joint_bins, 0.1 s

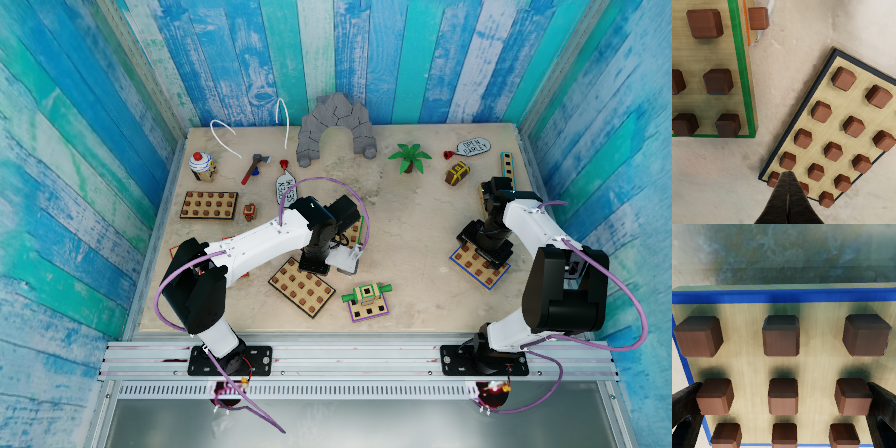R joints -4 88 57 -59 -1 42, 251 -320 61, -1 1 -100, -72 -70 0, 77. L joints -48 96 75 -68 -6 54, 214 91 102, 9 6 -99, -97 21 -7, 0. Camera -152 25 943, 49 2 -87, 0 -100 -2

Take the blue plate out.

138 130 130 128 128 133 101 128 128 128 128 128 128 0
